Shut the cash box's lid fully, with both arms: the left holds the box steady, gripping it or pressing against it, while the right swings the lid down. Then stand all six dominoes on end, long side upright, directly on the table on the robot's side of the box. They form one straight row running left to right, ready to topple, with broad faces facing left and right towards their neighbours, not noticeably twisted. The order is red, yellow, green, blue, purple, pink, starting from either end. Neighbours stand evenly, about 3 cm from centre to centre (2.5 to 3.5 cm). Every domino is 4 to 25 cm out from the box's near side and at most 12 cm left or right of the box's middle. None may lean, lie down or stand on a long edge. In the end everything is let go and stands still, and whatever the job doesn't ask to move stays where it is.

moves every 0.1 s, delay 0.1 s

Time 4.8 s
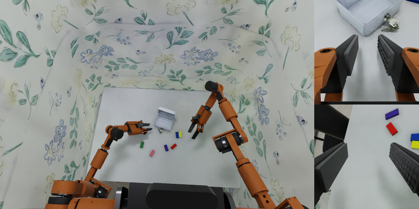C564 R548798343459571443479553582058e593728315 L485824363563571531545499411028e410776263

R500501530511504501500e501505499
R501500526509504501500e501505498
R502500523508504501500e500503499
R502500519506503500500e500503499
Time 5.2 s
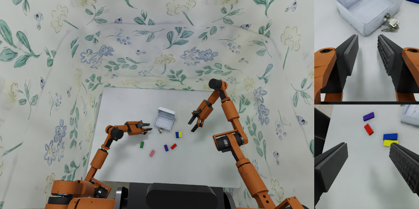C564 R550798355455578457484540590058e593729315 L485824363563571531545499411028e410776263

R502500513504502500500e499501500
R502500507e500502499
Re500502499
hold
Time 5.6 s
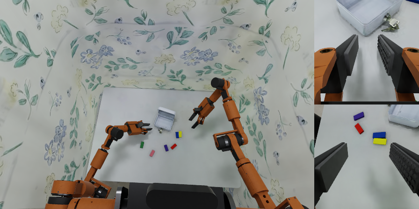C564 R551798359454580461486537592058e593730314 L485824363563571531545499411028e410776264

hold
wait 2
R496501503503503502500 L503503503
R492501507506506504500 L506506506500501500500
R486503512510512508500 L511509509500502500500
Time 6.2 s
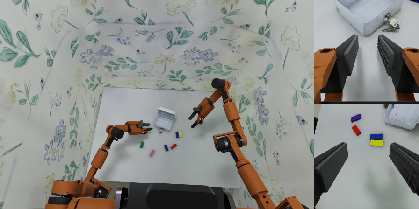C564 R548798361450580467489532594058e593737309 L486825364563571531545500410028e411775265

R480505517514516511500 L514511512500502500500
R477506520518519513500 L513507509
R475505523520522515500e502554442 L510503506
R474507521518520514500e501544444 L506501504
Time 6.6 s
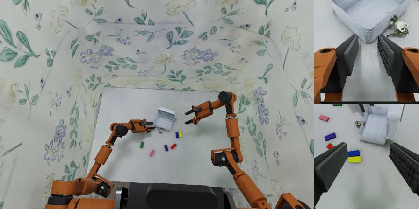C564 R539799371432573506514505599058e591754293 L491829368564571530543499410028e414774269

R475510517515517511500 L504500503
R476512515510511507500 L502500501
R475516512505506505500 L501500500
R479516508505502502500e505505492
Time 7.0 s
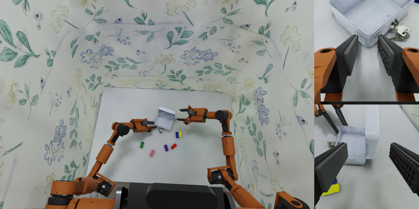C564 R529804379428562531532491594058e588766277 L492829369564571530543499410028e415774270

R481514504506500499500e510505493
R486512495510497496484 L501500500
R491508491515496495484
R493506487518496494488
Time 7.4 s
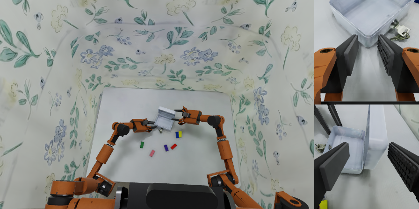C564 R523809379430560538529474592041e590769270 L492829369564571530543499410028e415774270

R494505484520495493500e517515465
R495507484519495493500e523513468 L501500501
R497510485519495492500
R498508488518496492500
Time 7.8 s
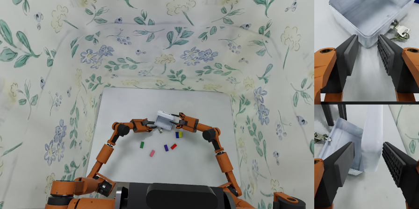C564 R520811373433555550516445582040e593774257 L493829369564571530543499410028e415774270

R497509488517496492500
R497509490515497493500e516505479
R498510491514498494500e518504483
R501509491512497493500
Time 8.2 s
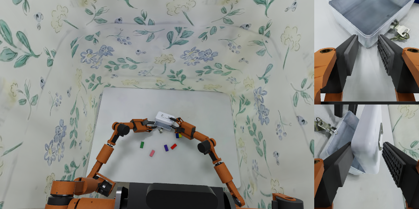C564 R518814369437549560505426567040e596776246 L493829369564571530543499410028e415774270

R501506492510498494500
R504502491507499497500
R506499490504499498500
R508497490 L501500501
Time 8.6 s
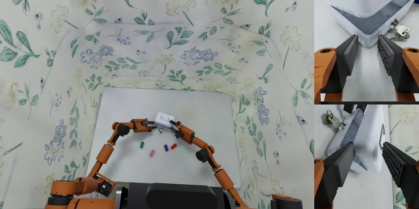C564 R520816365438547563498419558040e600777240 L493829369564571530543499410028e415774270

R510495490501500500500e514501491
R510494491e515501491
R509495492
R507497494501500499500
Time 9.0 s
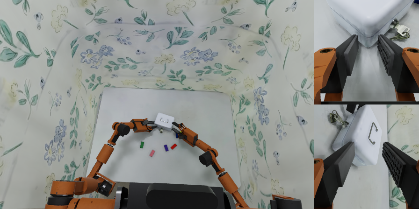C564 R523812361438546564498418557040e604777236 L493829369564571530543499410028e416774270

R504498496
R502500498
hold
hold
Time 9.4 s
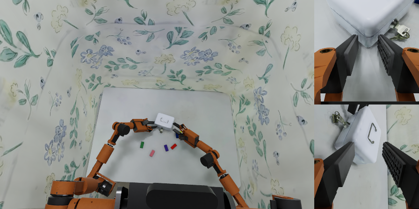C564 R524812360439546564497417556040e605777234 L493829369564571530543499410028e415774270

hold
R504499497499500499500 L497498498500501500510
R507498494498500498500 L494497496500500500510
R513501489493500493500 L491495487498495502507
R519504485488500488500 L489493477496491504500
R522507485484500483500 L493493460494486506500
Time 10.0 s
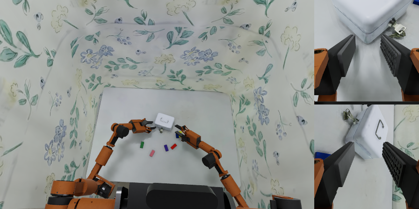C564 R529813356443556560491423563040e604777235 L490826366561572532548499412036e417775265

R522509485482500481500 L498493447492481506500
R516507488486500485500 L500496436494482506500
R510503494492500490500 L502499431495483506500e523501430
R504501498497500496500e506498514 L502502435494481506500e519496434
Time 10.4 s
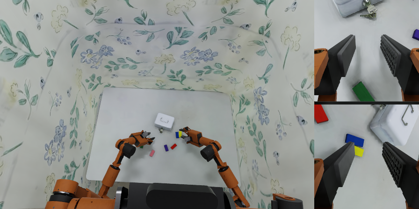C564 R537816350459580543475445580040e601776246 L489823339543581540572496431036e431778237

R501499500e511499507 L503501440495481506500
L502504456497484505500
L501506471498486504500e507493472
L500506484498492502500e487502494
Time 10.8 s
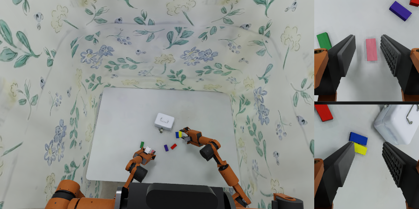C564 R537816349460581543475445580040e603776249 L488824320525586544588498453036e439774216

L498505494499498502500
L500503498
Re504499504 Le491503503
Re504499504 Le490503504
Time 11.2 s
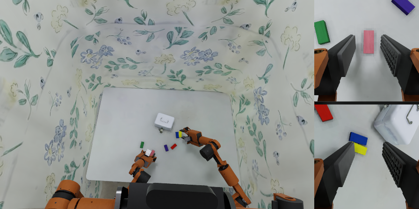C564 R537816349460581542475446580040e603776249 L488825318523587544589499455036e436775215

hold
hold
hold
L500504499500501500500
L499508499
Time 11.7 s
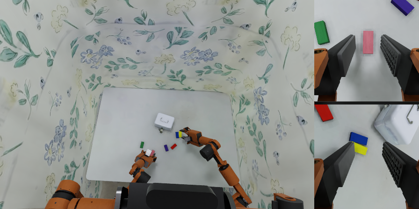C564 R537816349460581542475446580040e604776249 L488826318523587543589499454036e433776217

L499512498500501500500e474506509
L500514498e469507511
L499511499
L499506500
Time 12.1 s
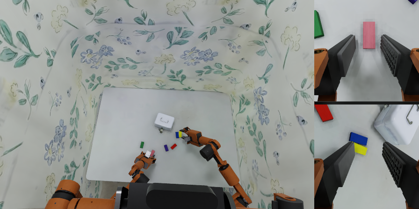C564 R537816349460581542475446580040e604776249 L487831317523587543589500453036e426777219

L500502500500501500474
L500500500500501500474e493501503
L500500501500500500482e494501503
L500501500500500500494
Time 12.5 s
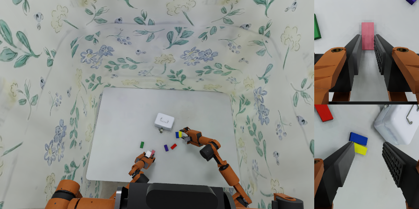C564 R537816349460581542475445580040e604776249 L488831318524587544588500453017e425777220

L500500500500500500494
L500500500500500500493
L500495499
L500490500500501500490
L502485503500508500504
